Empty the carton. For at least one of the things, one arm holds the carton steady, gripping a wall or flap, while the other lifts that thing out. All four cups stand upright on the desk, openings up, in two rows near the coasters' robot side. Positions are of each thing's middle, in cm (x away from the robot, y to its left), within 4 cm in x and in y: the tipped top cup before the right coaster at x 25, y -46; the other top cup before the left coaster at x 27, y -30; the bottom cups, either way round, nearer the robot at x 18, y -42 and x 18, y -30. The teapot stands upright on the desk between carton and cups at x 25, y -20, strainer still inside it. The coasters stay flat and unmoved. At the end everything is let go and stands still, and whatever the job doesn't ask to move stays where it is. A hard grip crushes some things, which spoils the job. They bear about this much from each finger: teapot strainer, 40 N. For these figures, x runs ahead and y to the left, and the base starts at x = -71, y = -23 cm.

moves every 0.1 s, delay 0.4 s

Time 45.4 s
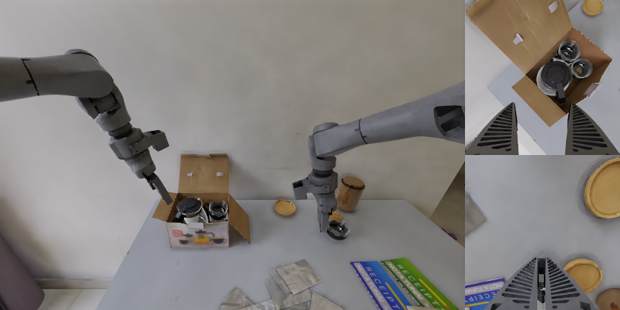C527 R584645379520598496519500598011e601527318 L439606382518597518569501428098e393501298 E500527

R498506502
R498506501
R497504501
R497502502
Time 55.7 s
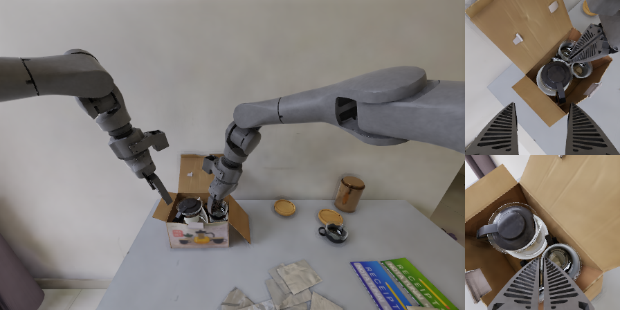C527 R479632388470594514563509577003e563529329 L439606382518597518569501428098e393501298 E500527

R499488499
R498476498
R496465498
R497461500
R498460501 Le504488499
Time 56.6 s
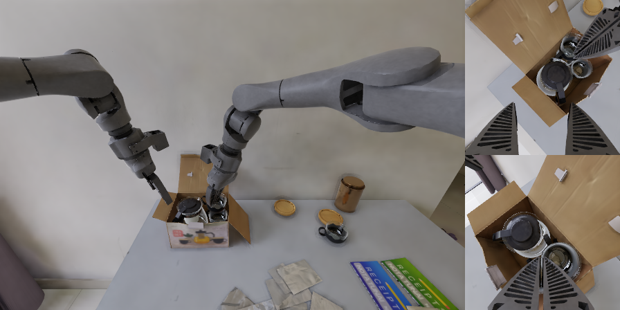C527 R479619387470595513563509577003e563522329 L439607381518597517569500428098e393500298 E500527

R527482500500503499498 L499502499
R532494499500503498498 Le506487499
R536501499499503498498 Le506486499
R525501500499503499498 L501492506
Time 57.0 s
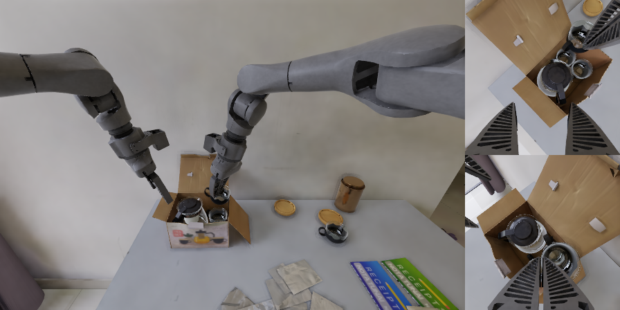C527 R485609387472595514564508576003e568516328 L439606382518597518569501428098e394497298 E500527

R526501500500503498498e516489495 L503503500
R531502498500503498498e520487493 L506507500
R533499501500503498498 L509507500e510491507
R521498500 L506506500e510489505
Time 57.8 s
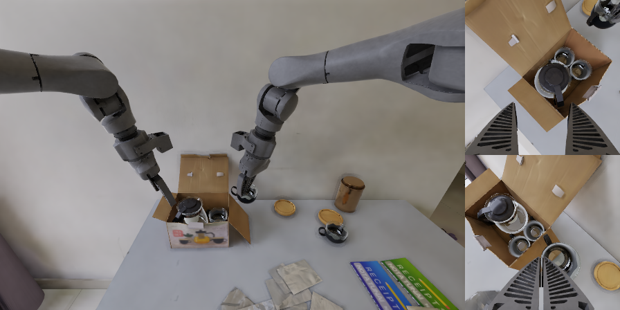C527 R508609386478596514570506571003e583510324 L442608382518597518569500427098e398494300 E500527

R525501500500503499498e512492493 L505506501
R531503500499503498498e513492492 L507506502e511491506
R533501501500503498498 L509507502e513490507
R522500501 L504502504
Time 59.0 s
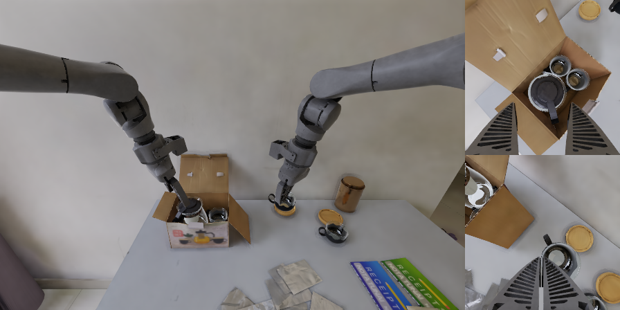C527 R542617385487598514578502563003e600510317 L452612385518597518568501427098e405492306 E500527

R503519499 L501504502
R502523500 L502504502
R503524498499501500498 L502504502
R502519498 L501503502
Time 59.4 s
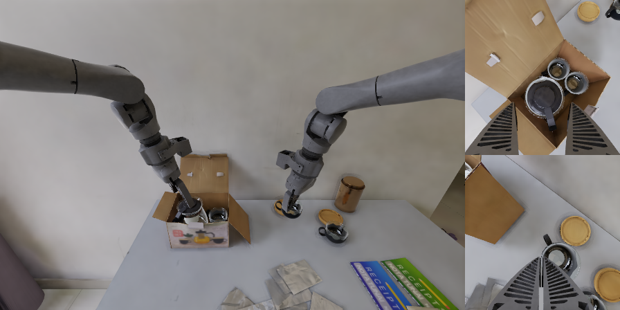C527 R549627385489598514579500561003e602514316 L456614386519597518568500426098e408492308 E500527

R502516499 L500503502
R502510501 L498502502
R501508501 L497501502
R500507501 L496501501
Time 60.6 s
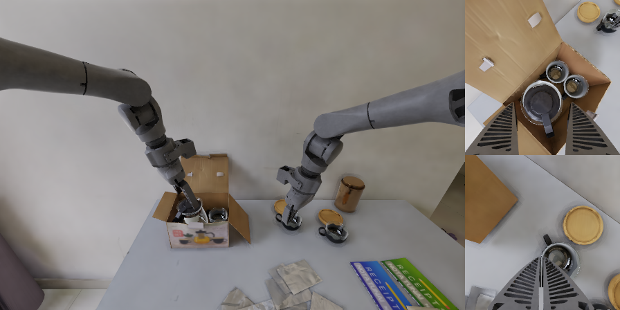C527 R550642384488598514580501561003e602521317 L459615387519597518568501427098e411491310 E500527

hold
hold
hold
R501500500500500499522 L503509500
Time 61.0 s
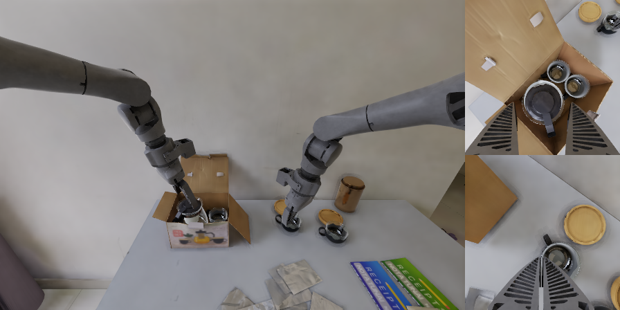C527 R550643384488598513580501561003e602522317 L458615387518597518568501427098e411490310 E500527

R501500500500500499522 L505518500500501500500
R501494499500500500515 L505522500
R502487497 L503522501
R503475496 L502519502
R505466495 L501517502
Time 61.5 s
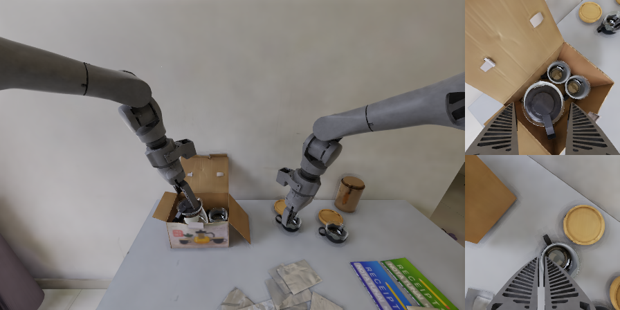C527 R550643385489598514579500561022e603521317 L459618388519596518568501427098e412491311 E500527

R504473498 L500512502
R510476498 L499507501
R518474495 L498503500
R521473496 L498502500
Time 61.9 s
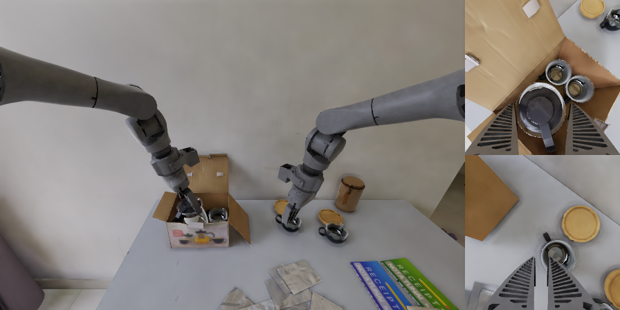C527 R552635383489598513579501561023e604518315 L461625388519596518568500427098e413495313 E500527

R526480497 L498502500
R532485497 L498502500
R532488497 L498502500
R526490498 L498501500
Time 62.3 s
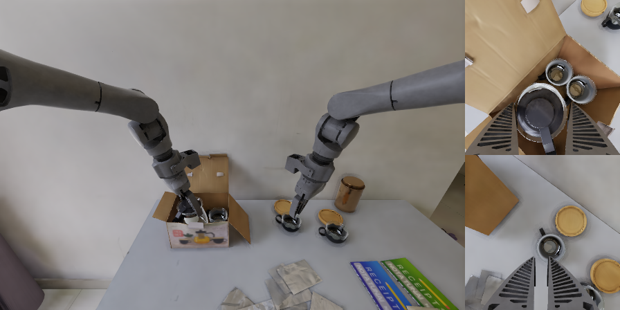C527 R557627382489598514580501561023e608514312 L461626389519597518568500427098e414496314 E500527

R522492498
R518493497
R514494498
R511495498
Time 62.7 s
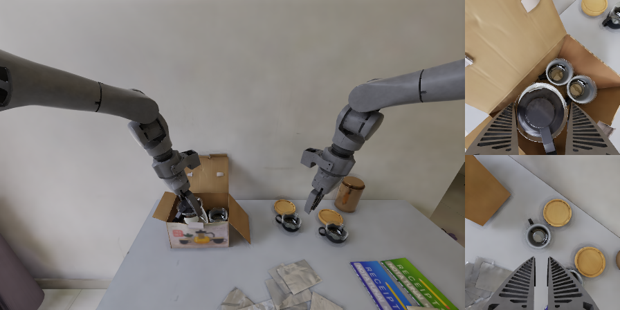C527 R570621381489598514579500561023e614512305 L461626389519597518568500427098e414496314 E500527

R507496499
R506497499
R506497499
R506497499e501492496
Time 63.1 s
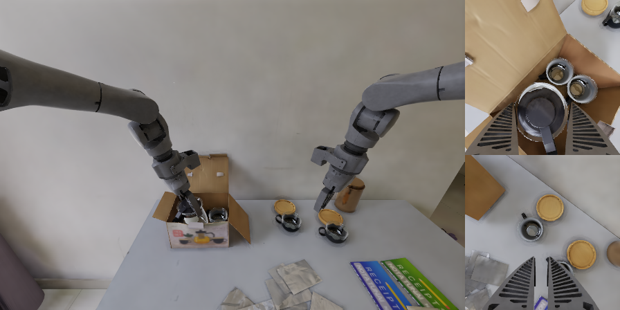C527 R577620380489598514580500561023e617511302 L461626389519597518568501427098e414496314 E500527

R505497499e500491497
R502494503
R502495502
R504497501
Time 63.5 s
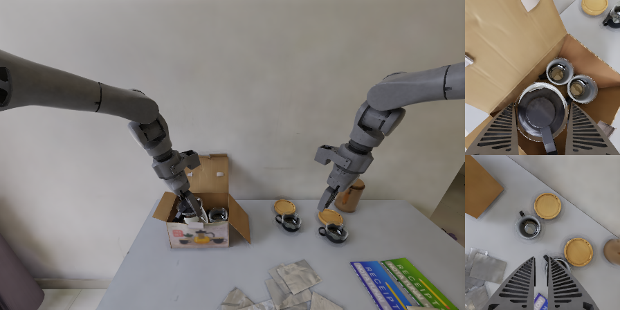C527 R579619379489598513580501561023e617511301 L461626389519597518568501427098e414496314 E500527

R502497501
R500498501
hold
hold
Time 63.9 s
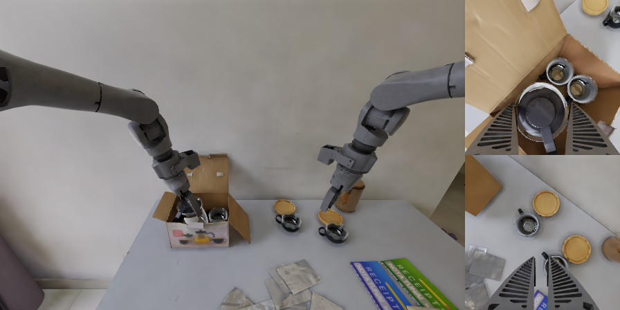C527 R581619379489598513579501561023e618509300 L461626389519597518568501427098e414496314 E500527

hold
L500500500500500500471
L500500500500500500471
L501500500499500500482
L501500500499500500482
L500500500500500501482
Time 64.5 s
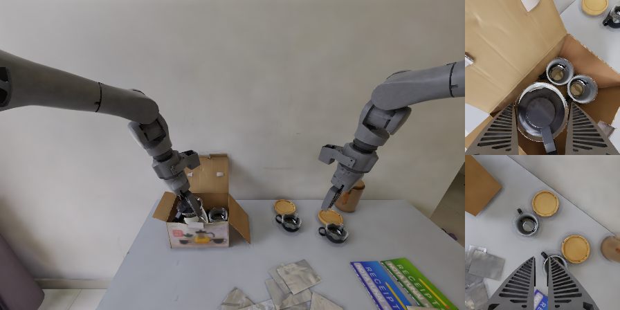C527 R581618379489598514580501561023e618509300 L460626389518597518568501427088e414496314 E500527

L501489500
L503478500
L507466502
L509459502
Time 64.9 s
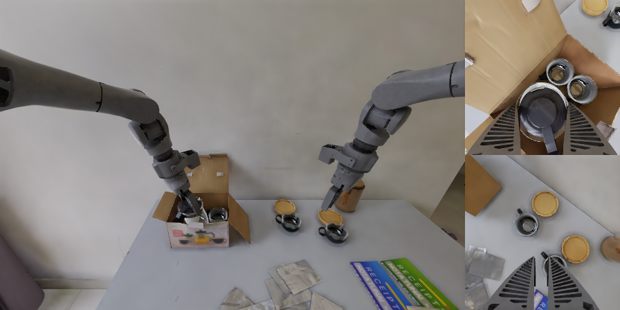C527 R581618380489598514580500561023e618509300 L461626389519597518568501427088e414495314 E500527

L508453502
L507449503
L507443503
L507438503
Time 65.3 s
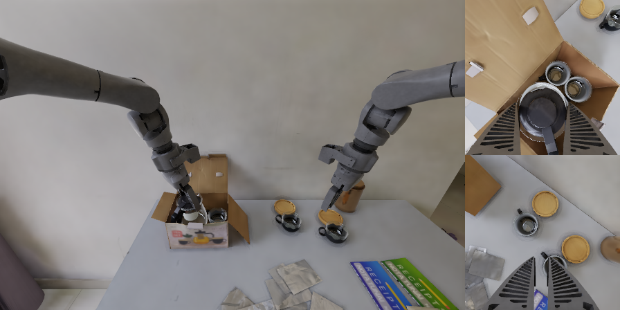C527 R581618380489598514580500561023e618509300 L461616388517597517568501426088e415490312 E500527

L519454502
L529472502
L535481498
L536488499
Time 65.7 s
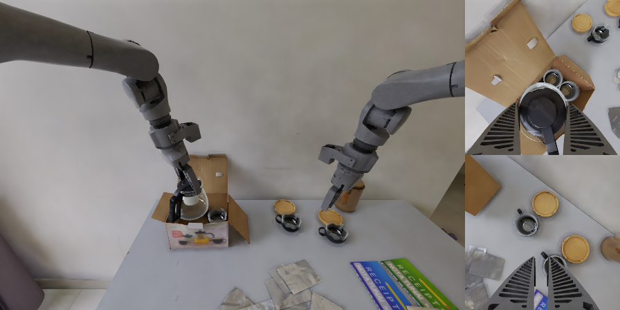C527 R581618380489598514580500561023e618509300 L463599388518597517568500427088e417483309 E500527

L538495499e530490503
L539500498e532490503
L529497502
L529497501501500499490
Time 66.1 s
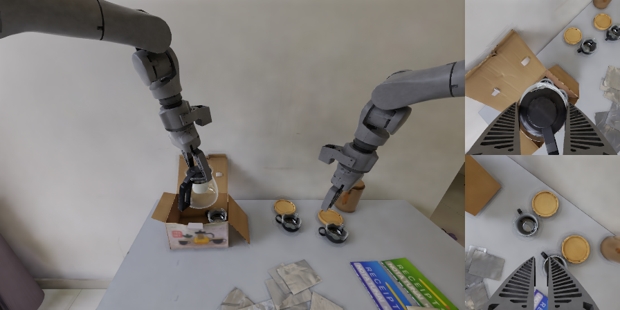C527 R581618380489598514580500561023e618509300 L475587388518597518568501427088e426477308 E500527

L534498500
L540500499e532496502
L530499500e526495500
L528498501
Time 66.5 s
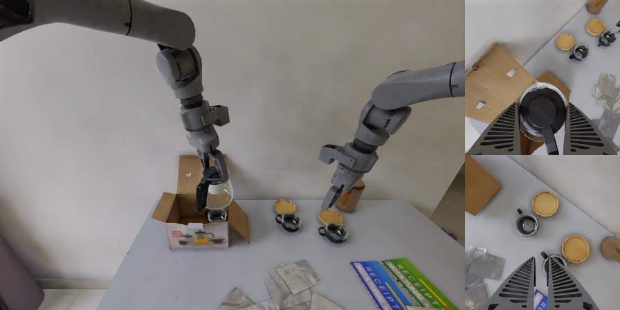C527 R581618380489598514580500561023e618509300 L486588387517597517568501427088e435475310 E500527

L535498500501499500490
L540499499
L530500499
L530501498
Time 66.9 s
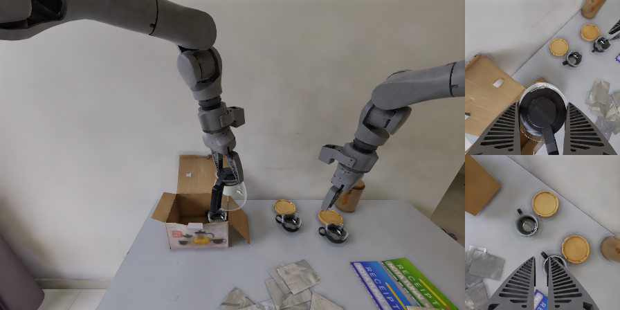C527 R581618380489598514580500561023e618509300 L499589386517597517568501427088e446474311 E500527

L536502498
L541503496
L530502497
L525512496
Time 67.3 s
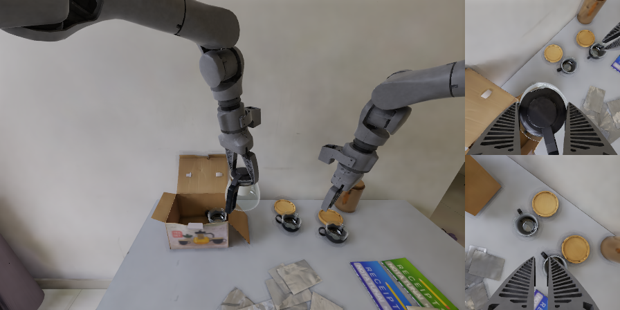C527 R581618380489598514580500561023e618509300 L511589386517597518569502428088e456476311 E500527

L526521497
L530526496500500499490
L519517498
L511521499
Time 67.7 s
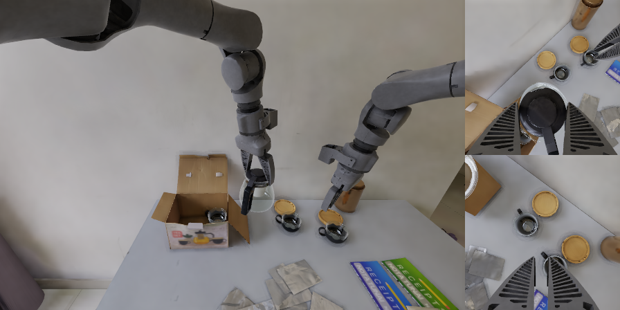C527 R581618380489598514580501561023e618509300 L522591385517597518569502428088e464478312 E500527

L506530501
L506537498
L505525498
L504523499
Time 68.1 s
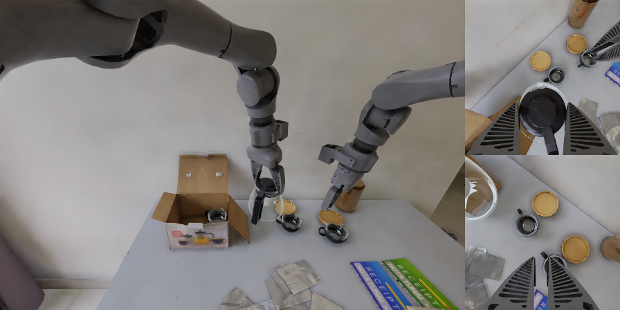C527 R581618380489598514580501561023e618509300 L530600384517597519569502428088e469484314 E500527

L503525501
L502525500
L502519501
L502515501
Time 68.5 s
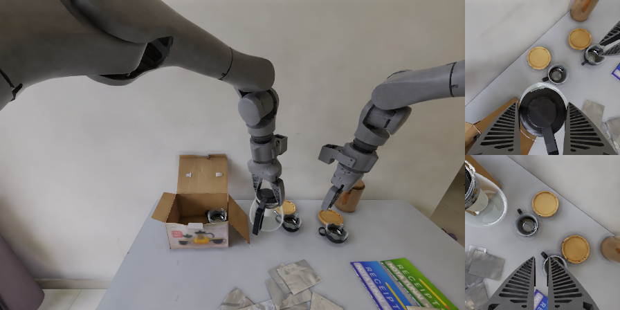C527 R581618380489598514580501561023e618509300 L531612383518597518569501428088e470489317 E500527

L502509501
L502508501
L502508502
L502507501
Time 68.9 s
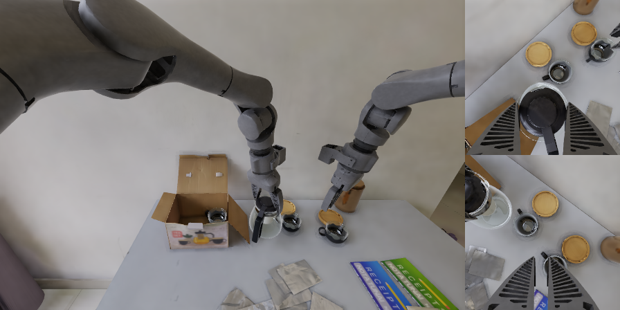C527 R581618380489598514580501561023e618509300 L531621383517597518569501428088e470493319 E500527

L503505501
L502505502
L502505502e496505503
L502504502e496505503
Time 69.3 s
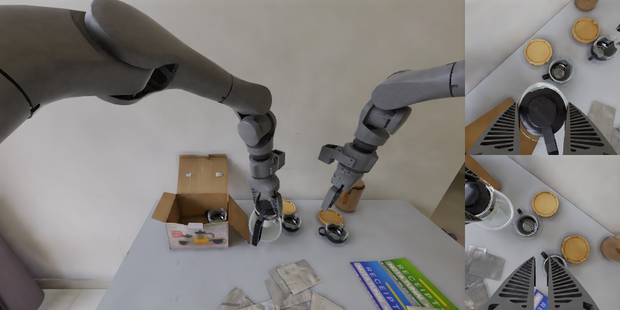C527 R581618380489598514580501561023e618509300 L531624383518597518569501428088e470495319 E500527

L502504500
L501501501
L502499502
L502499502
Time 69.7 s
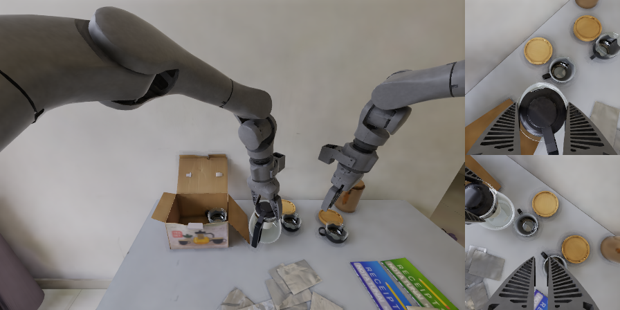C527 R581618380489598514580501561023e618509300 L531626383517597518569501428088e470496320 E500527

L502499501
L502499501
L502499501
L502499501
L502499500
hold
L501499500500500499521
L501500501500499499521
L501500501500499500516
hold
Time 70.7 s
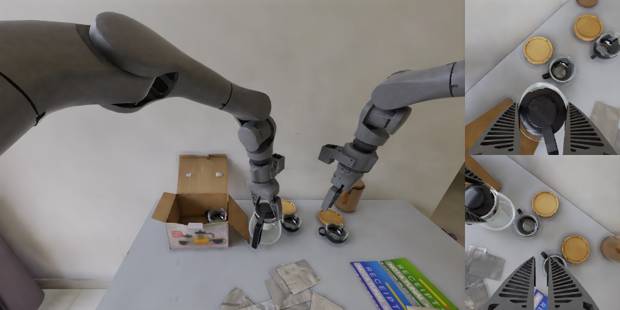C527 R581618380489598514580501561023e618509300 L531627383517597518569501428088e469497321 E500527

L501501497
L500501498
hold
L498493498
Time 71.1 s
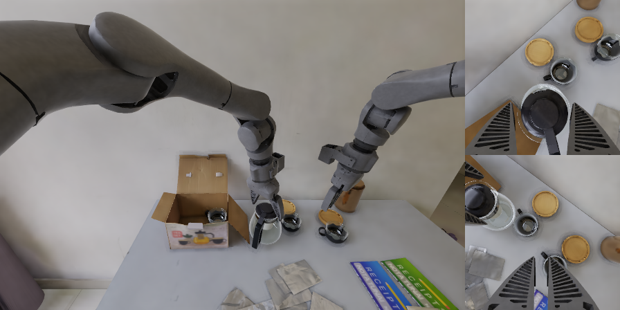C527 R581618380489598514580501561023e618509300 L531626385518597519569501428107e469497321 E500527

L498485497
L495473497
L492465496
L492466497
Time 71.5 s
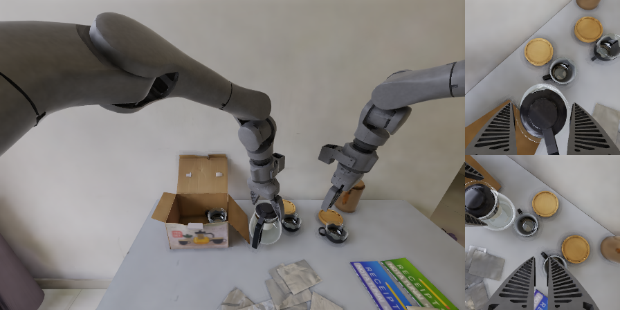C527 R581618380489598514580501561023e618509300 L531626383518597518570501428107e469496320 E500527

L483472496501504500500
L474477494501508499500e462482497
Re499493499 L469478495501508499500e456484497
R493498500e498492500 L465487494501508499500
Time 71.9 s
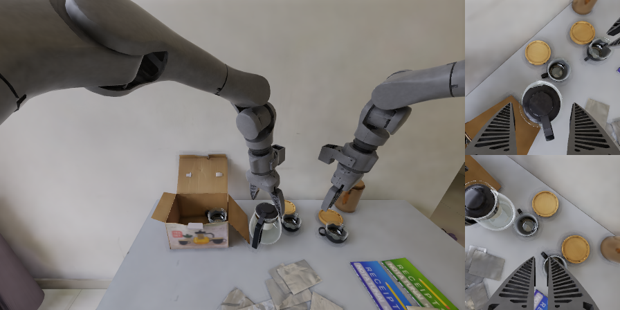C527 R581618380489598514580501561023e618509300 L529615381518597518570501428107e464489319 E500527

R484494502502500501500 L463494494501510499500
R482496501 L464497494500511498500
R488498499 L477497498501507498500
R482497500501500501500 L477497498501507499500
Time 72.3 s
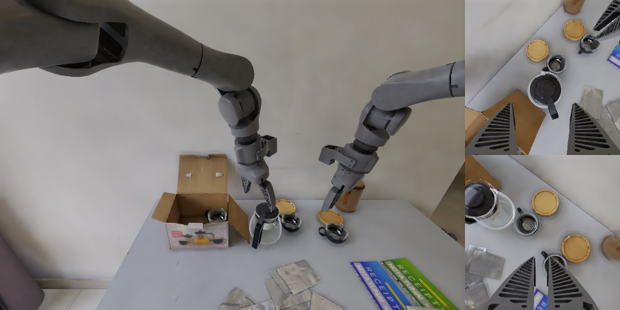C527 R580618379489598513580501560023e617508300 L518608378521597516560501420107e451483317 E500527

R472495500502501501500 L468499497501510499500
R467495500502500501500 L463499495501511498500e457505492
R479498499 L477498497501507498500e469506494
R478498499501500501500 L478499496500506498500
